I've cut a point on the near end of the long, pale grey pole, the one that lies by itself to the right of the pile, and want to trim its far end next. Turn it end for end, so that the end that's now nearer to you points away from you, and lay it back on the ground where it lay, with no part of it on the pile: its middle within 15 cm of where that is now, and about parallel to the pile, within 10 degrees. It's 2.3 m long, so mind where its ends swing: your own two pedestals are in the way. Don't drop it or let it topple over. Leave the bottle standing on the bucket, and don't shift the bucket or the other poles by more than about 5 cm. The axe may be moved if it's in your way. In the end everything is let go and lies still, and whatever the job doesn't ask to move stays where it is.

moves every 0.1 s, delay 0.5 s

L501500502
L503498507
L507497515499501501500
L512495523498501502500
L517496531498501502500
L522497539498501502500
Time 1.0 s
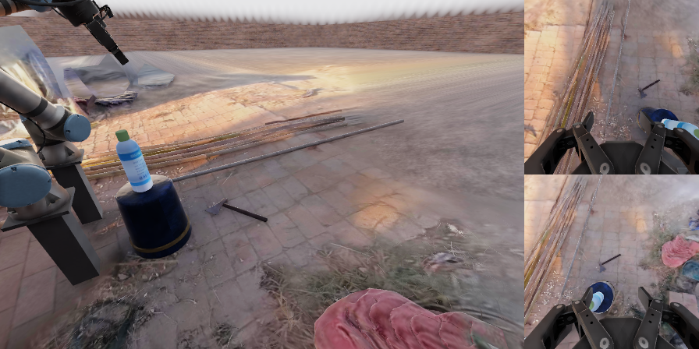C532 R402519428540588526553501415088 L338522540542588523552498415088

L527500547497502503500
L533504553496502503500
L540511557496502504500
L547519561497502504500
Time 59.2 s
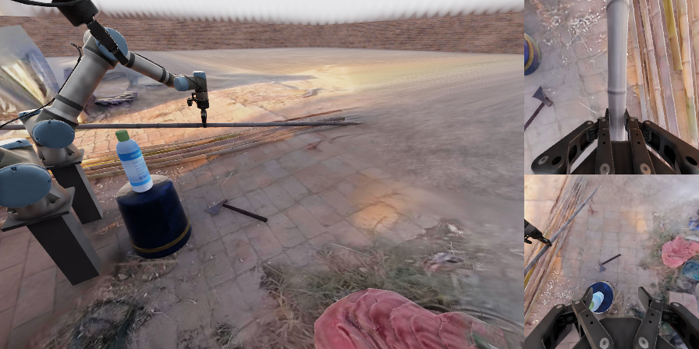C532 R402519428540588526553501415088 L406627600495600499482500598027

L507511497
L507510498500499499490
L508511499
L511514498
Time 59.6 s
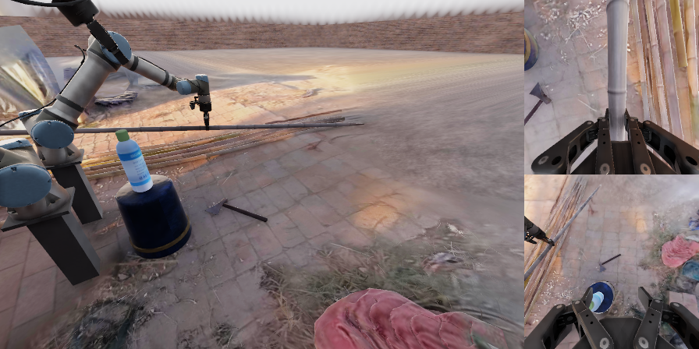C532 R402519428540588526553501415088 L410631600497600500480500598027

L511515497499499500490
L511514498
L510514499500498499490
L510514498
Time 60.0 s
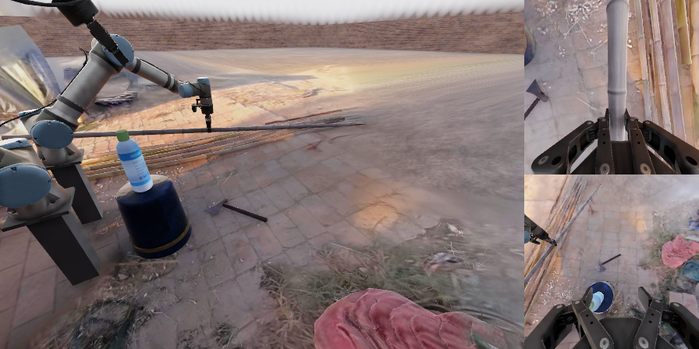C532 R402519428540588526553501415088 L413635599498600500480500598027

L511514498
L508510498
L508510499500499499490
L507511498
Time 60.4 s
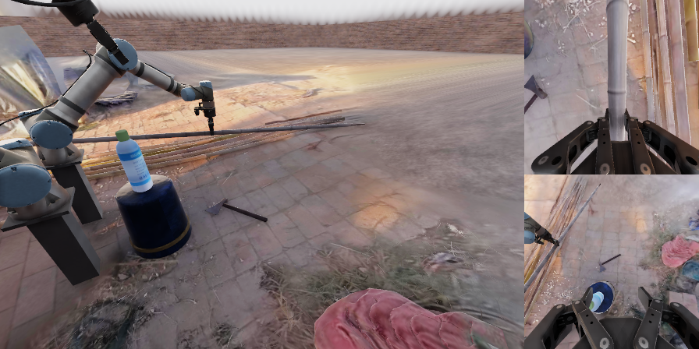C532 R402519428540588526553501415088 L416640599499600499478500598027

L510514498500498499490
L511514498
L511515498
L511514498500499499490
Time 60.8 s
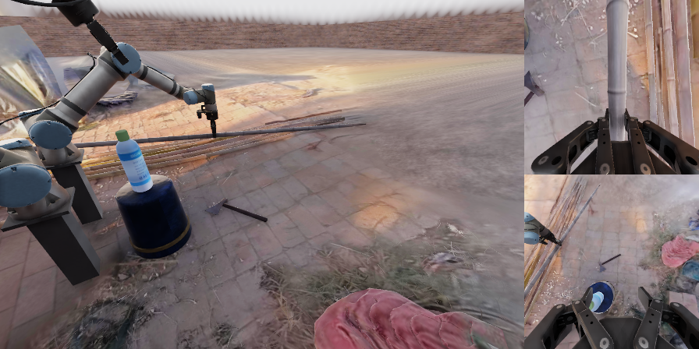C532 R402519428540588526553501415088 L420644598500600500477500597027

L510514498
L511514498
L507510498
L507510498500499500490
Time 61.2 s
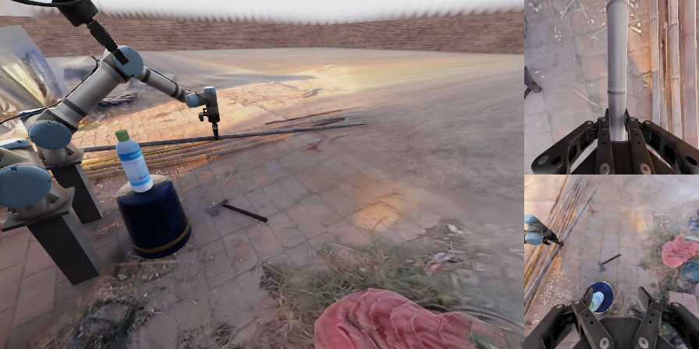C532 R402519428540588526553501415088 L423648598501600500476500597027

L507511499
L510515498500498499490
L511514498
L511514498
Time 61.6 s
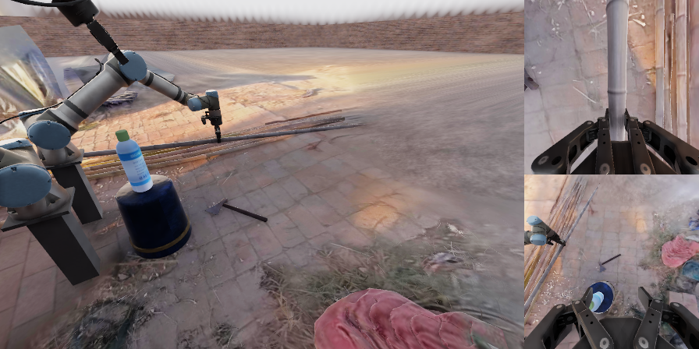C532 R402519428540588526553501415088 L427653597502600500475500597027

L511514499501499500490
L509515497
L510515498
L507510499500499500490
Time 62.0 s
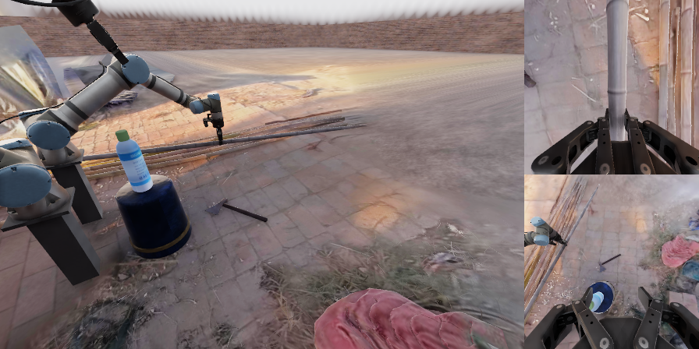C532 R402519428540588526553501415088 L430656597503600500473500596027

L507511498
L507512498
L510515498500499499490
L510514498
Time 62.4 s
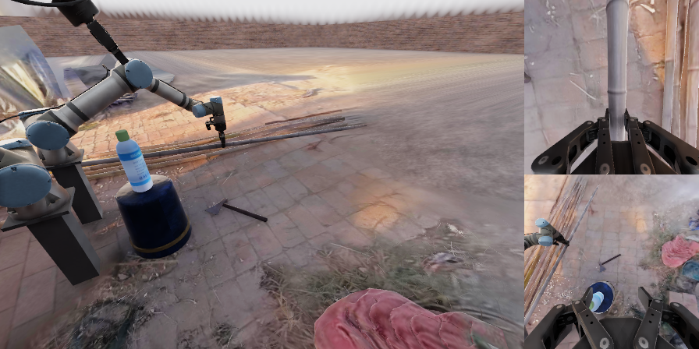C532 R402519428540588526553501415088 L433661597503600501472500596027

L509515498
L510515498
L509515498500499500490
L510515498
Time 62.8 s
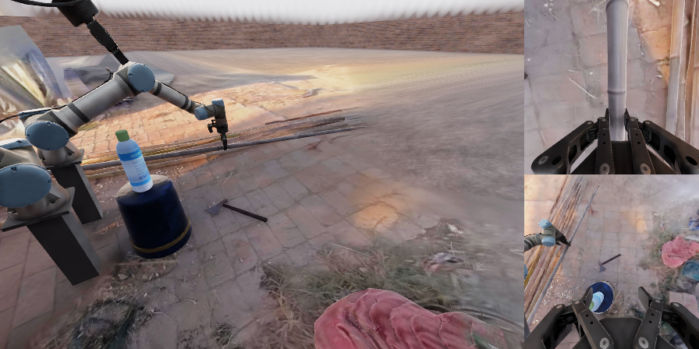C532 R402519428540588526553501415088 L436665596503600501471500596027

L506511498
L507511498500499500490
L506512498
L509516498
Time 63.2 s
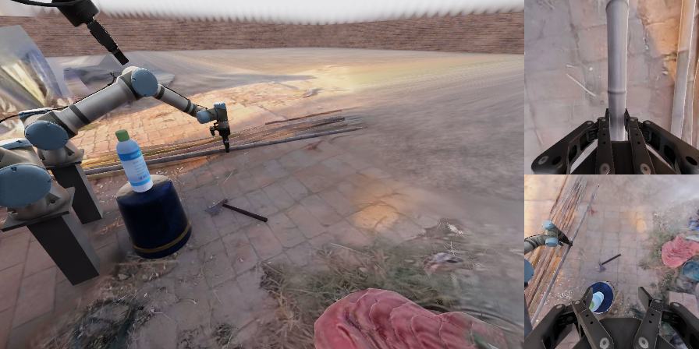C532 R402519428540588526553501415088 L440670596505600502470500595027

L508515498500499500490
L509515498
L508515499
L509515499500499499490
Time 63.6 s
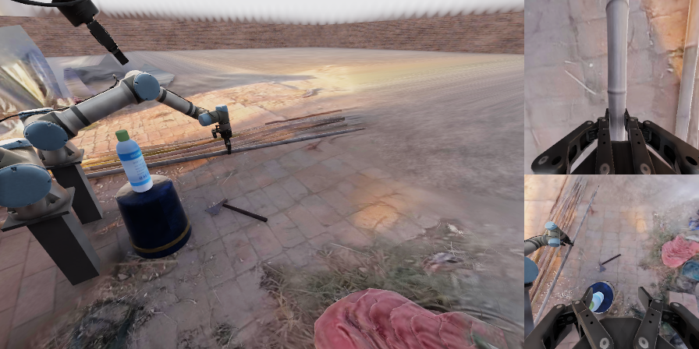C532 R402519428540588526553501415088 L442674596505600502469500595027

L507515498
L506511498
L505510498
L504510498
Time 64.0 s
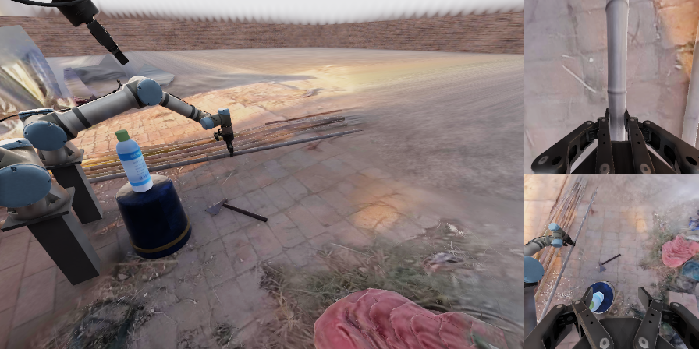C532 R402519428540588526553501415088 L446679596505600502468500595027

L504511499
L503510498
L503509498
L503509498
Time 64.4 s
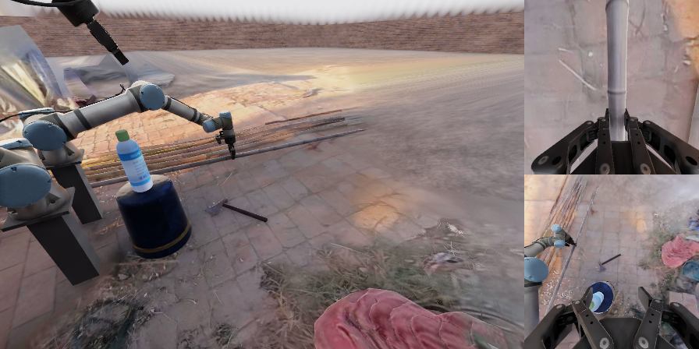C532 R402519428540588526553501415088 L448683596506600502467500594027

L503508499
L502508499
L502506498
L501506498
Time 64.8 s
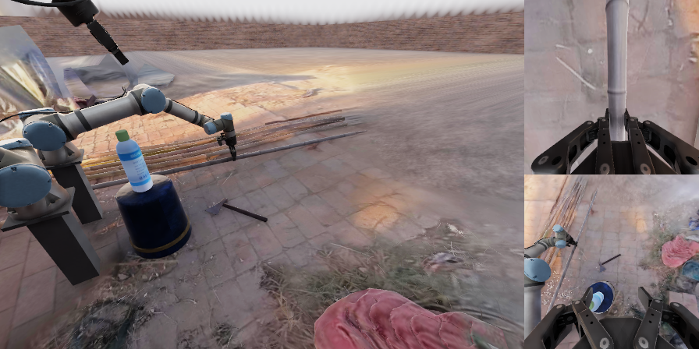C532 R402519428540588526553501415088 L450686595506600502467500594027

L501506498
L501506499
L502505499
L501504499
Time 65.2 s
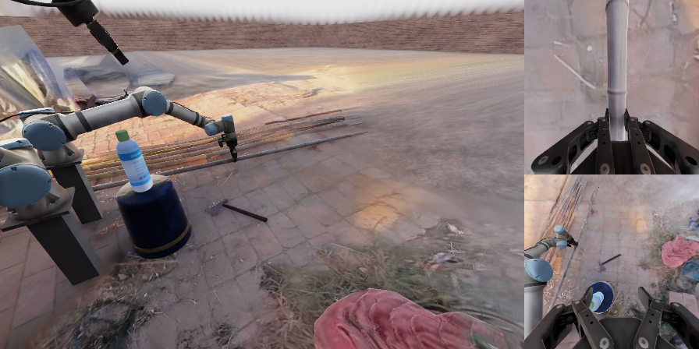C532 R402519428540588526553501415088 L451688595507600502467500594027

L501504498
L500505498
L500505498
L500505499
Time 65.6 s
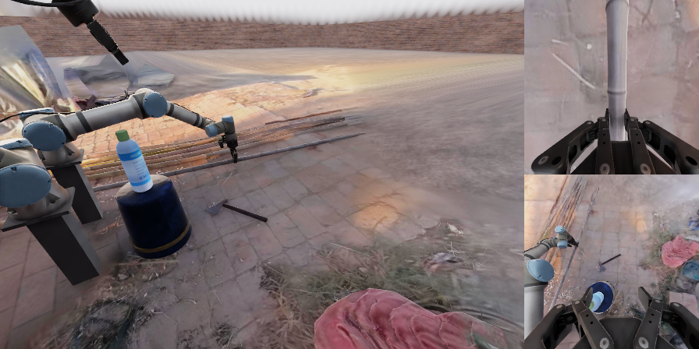C532 R402519428540588526553501415088 L451690595507600502467500594027

L501504499500499500490
L501504499
L501504498
L501505498
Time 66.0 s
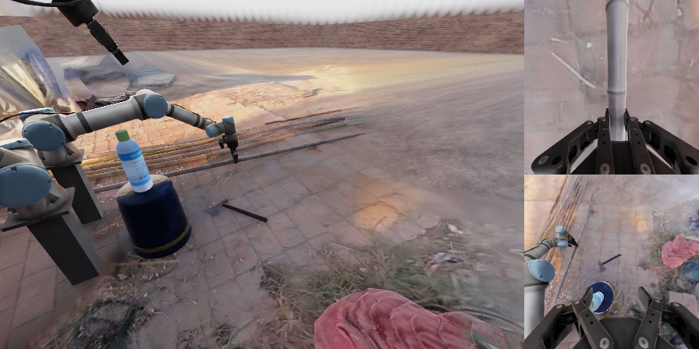C532 R402519428540588526553501415088 L452690595507600502467500594027

L501504498
L501504499
L500503499
L500503499
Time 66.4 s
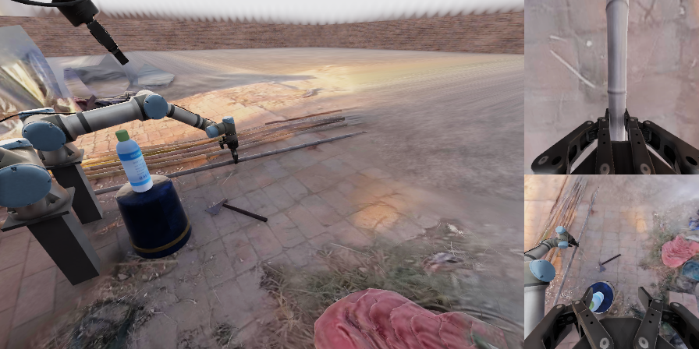C532 R402519428540588526553501415088 L452691595507600503466500594027

L499502498
L499502498
L499502498
hold
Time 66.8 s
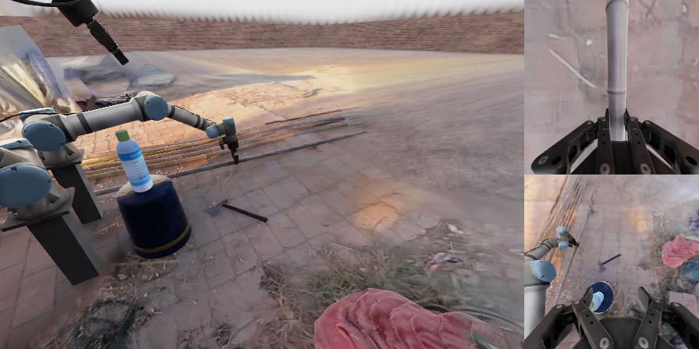C532 R402519428540588526553501415088 L453692595507600503466500594027

hold
L500501499500500500525
L499501499500500500525
L499501499500500500525
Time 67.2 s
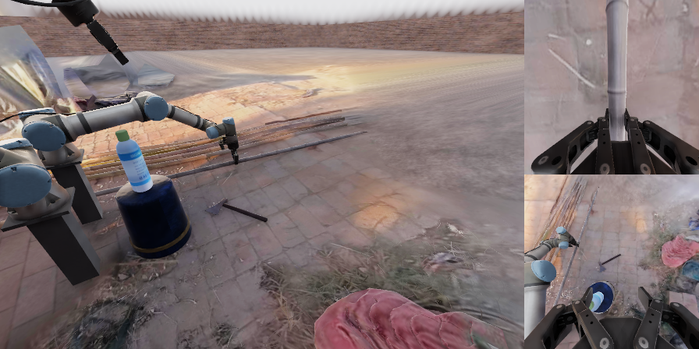C532 R402519428540588526553501415088 L453692595507600503466500594027

L499500499500500501516
hold
hold
hold
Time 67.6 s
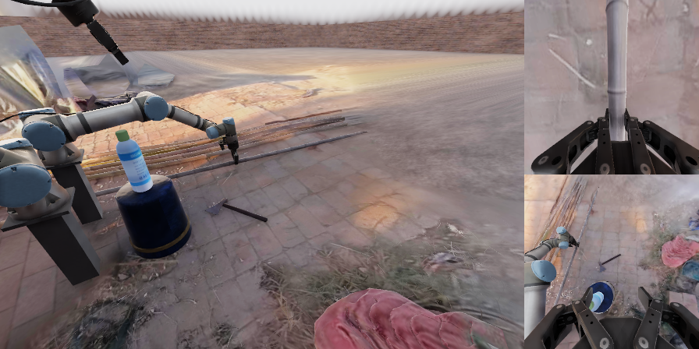C532 R402519428540588526553501415088 L453693595507600503466500594032

hold
hold
hold
hold
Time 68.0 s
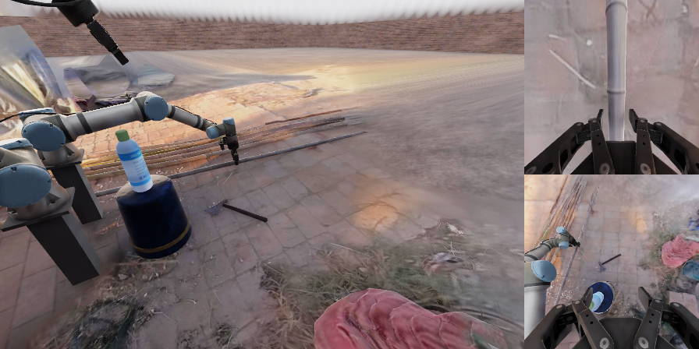C532 R402519428540588526553501415088 L453692595506600503466499594052

hold
L500492500499500500514
L500483500499500500513
L495465498500500499525
L489454498501500499513
L477450494500500500520
L470454491500500500509
L477472493500500500508
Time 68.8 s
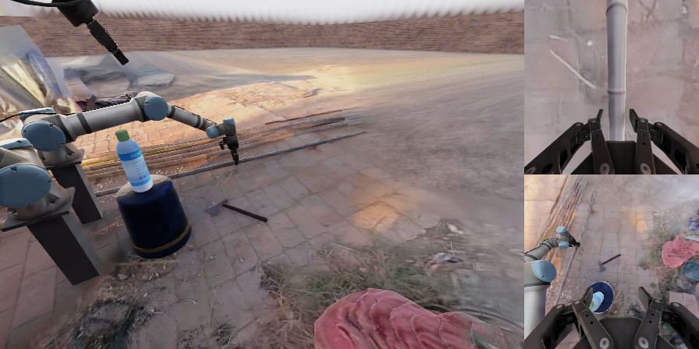C532 R402519428540588526553501415088 L453691595506600502466500594059

L492486498
L501499502
hold
L497502501
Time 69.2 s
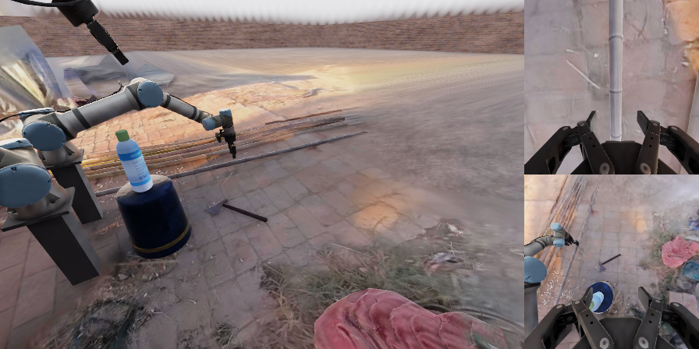C532 R402519428540588526553501415088 L447677593506600502466500594083

L489505500
L477510501
L466512501
L456514500
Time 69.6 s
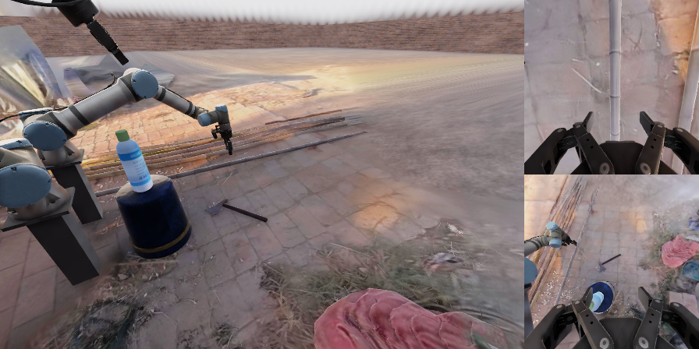C532 R402519428540588526553501415088 L443671591506600502466500594087

L447515496
L439515493
L433514488
L429511482
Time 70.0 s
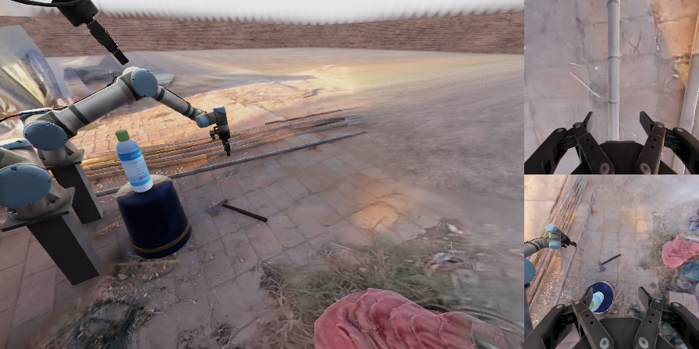C532 R402519428540588526553501415088 L438674591506600502466500594087

L427509476
L428505472
L430501468
L434498466
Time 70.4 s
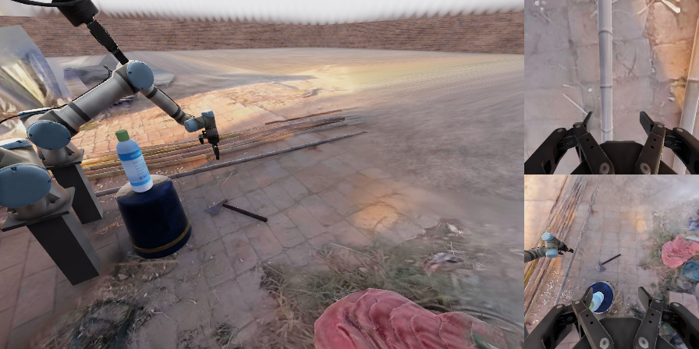C532 R402519428540588526553501415088 L418680589506600502466500594087

L440495466
L448493468
L458492471
L469493478
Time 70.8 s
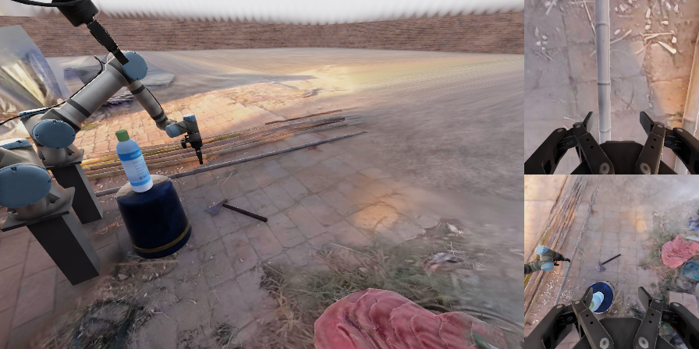C532 R402519428540588526553501415088 L392684580506600502466500594087

L481495487
L492497495
L498499499
hold
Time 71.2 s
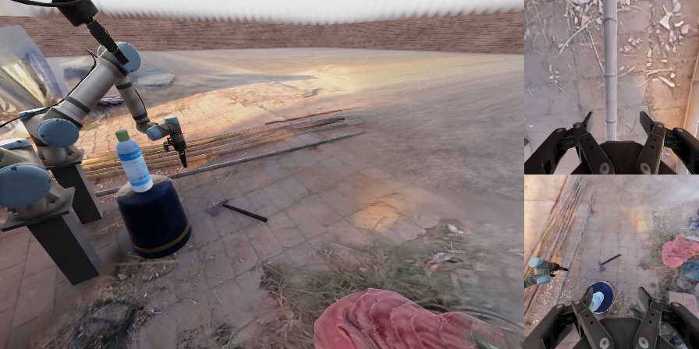C532 R402519428540588526553501415088 L370682568506600502466500594087

hold
hold
L500505500500500500487
L500511499500500500487
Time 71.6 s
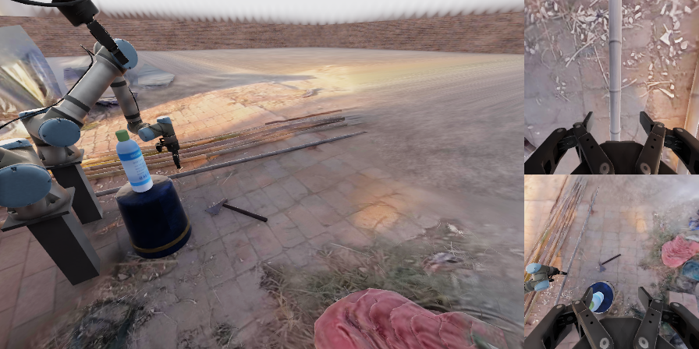C532 R402519428540588526553501415088 L364681563506600502466500594087

L500516499500500500488
L500517499
L500517499500500500487
L500517499500501500487
L500516499500501500488
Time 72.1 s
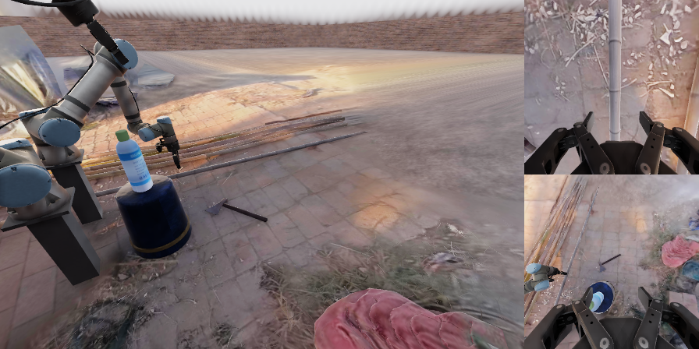C532 R402519428540588526553501415088 L364682563506600502466500594080

L500515499
L500513499
L500510499
L500509499500500500492
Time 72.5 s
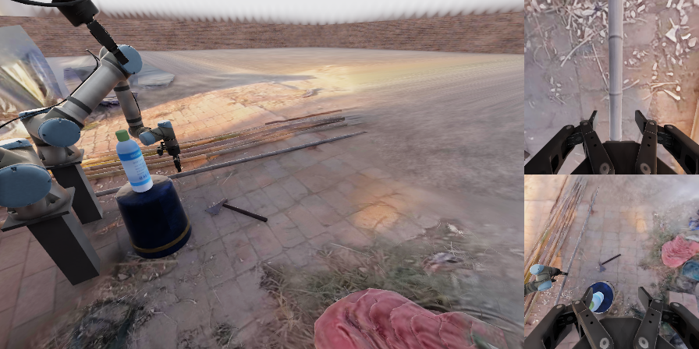C532 R402519428540588526553501415088 L364688563506600502466500594067

L500509499500500500492
L500509500500500500493
L500508500
L500508500
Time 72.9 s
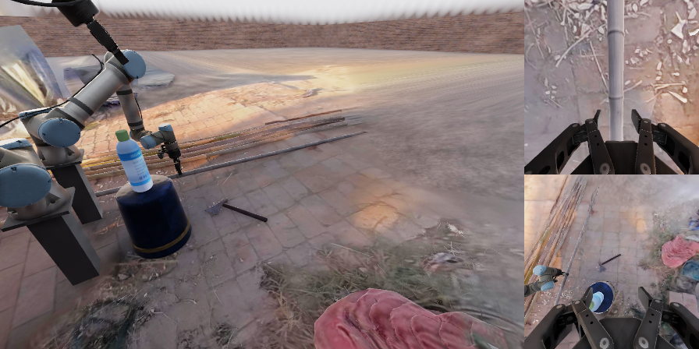C532 R402519428540588526553501415088 L363693563506600502467500594061

L500508500
L500507500
L500506499
L500505499
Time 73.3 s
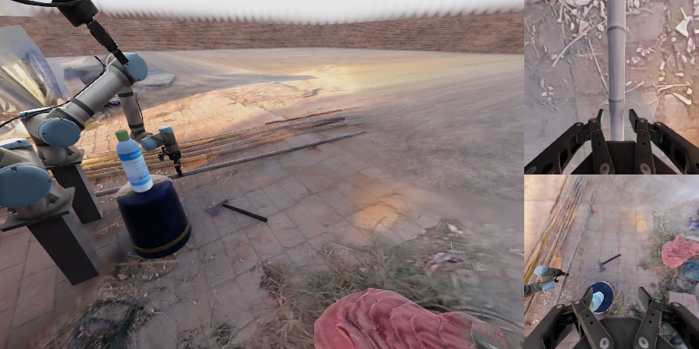C532 R402519428540588526553501415088 L363696563506600502467500594053

L500505500
L500503500
L500501500500500500460
L500499499500500500460
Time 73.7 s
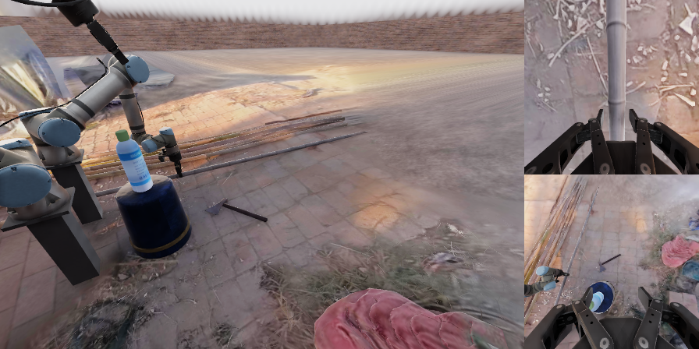C532 R402519428540588526553501415088 L363698563506600502467500594053

L500499499500500500460
L500498500500500500466
L501497500500500500473
L501496500500500500473
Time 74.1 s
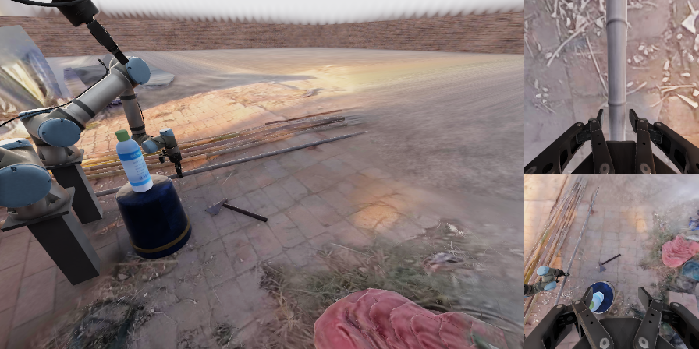C532 R402519428540588526553501415088 L363699563506600502467500594052

L501496500500500500473
L500495500
L500494500
L500493501
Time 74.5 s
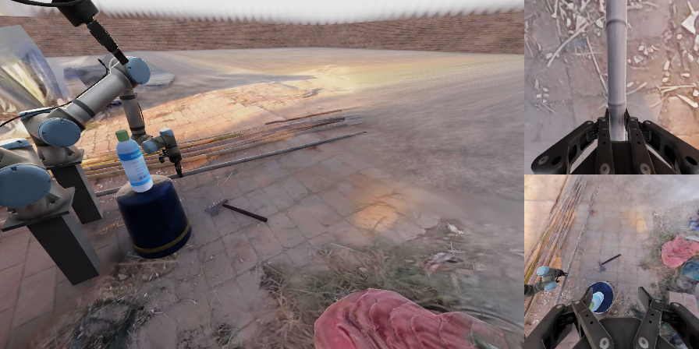C532 R402519428540588526553501415088 L363699563506600502467500594028

L501495501
L501497501
hold
hold
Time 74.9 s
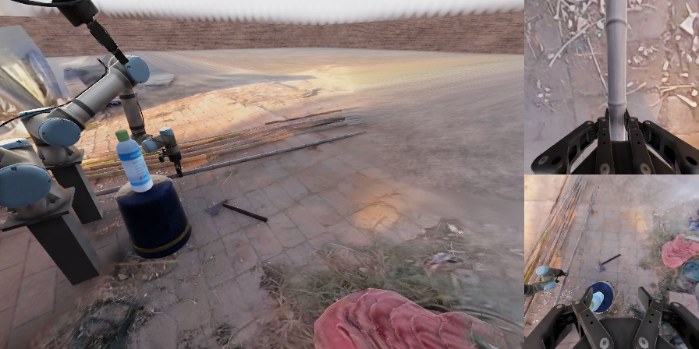C532 R402519428540588526553501415088 L363698562506600502467500594028

L506499503
L512498505
L516498506
L516498506
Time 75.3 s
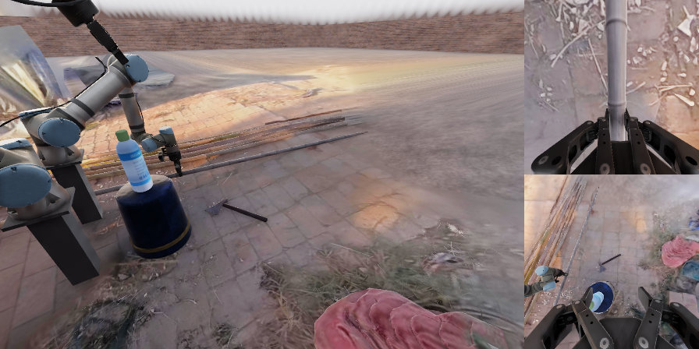C532 R402519428540588526553501415088 L363697562506600502467500594028

L510499504
L511499504
L512499504
L516499506
L515499506
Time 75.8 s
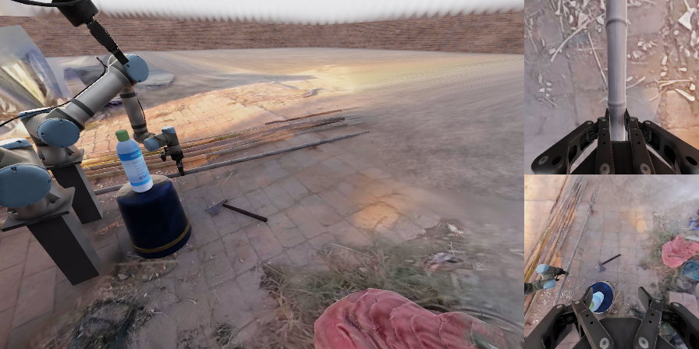C532 R402519428540588526553501415088 L367696564506600502467500594028

L515500506
L515500505
L516500505
L515500505
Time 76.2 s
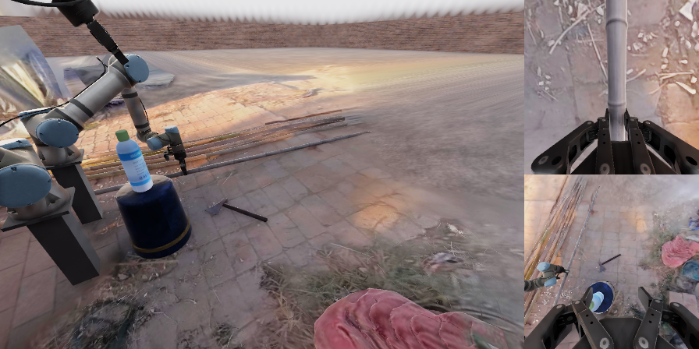C532 R402519428540588526553501415088 L372696565506600502467500594028

L510501503
L509501503
L511501504
L515501506
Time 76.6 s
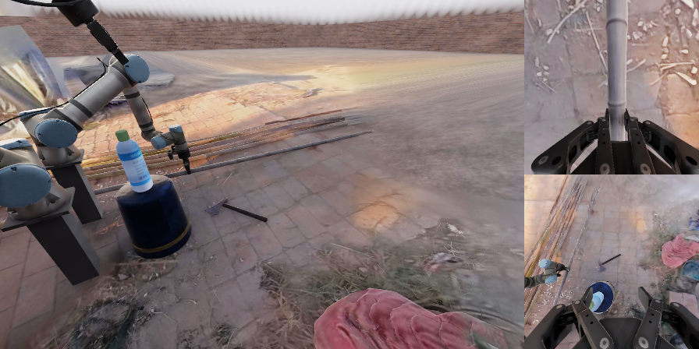C532 R402519428540588526553501415088 L377695568506600502467500594028

L515501505
L515501504
L515501505
L515501505
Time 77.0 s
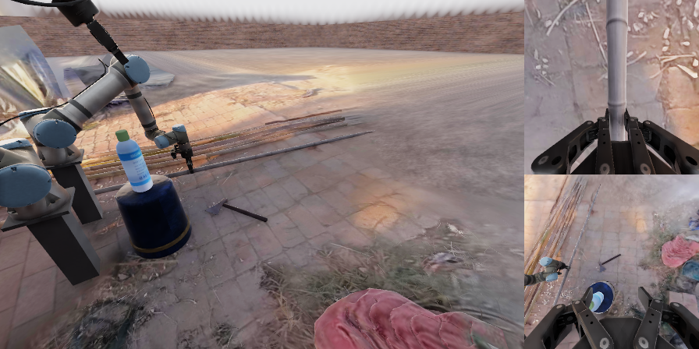C532 R402519428540588526553501415088 L382695569506600502467500594028

L515501505
L510501503
L510501503
L511501504
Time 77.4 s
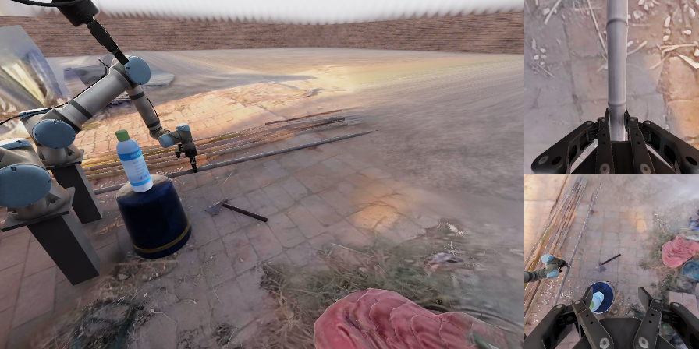C532 R402519428540588526553501415088 L387695571506600502467500594028

L515501505
L515501505
L515501505
L516501505
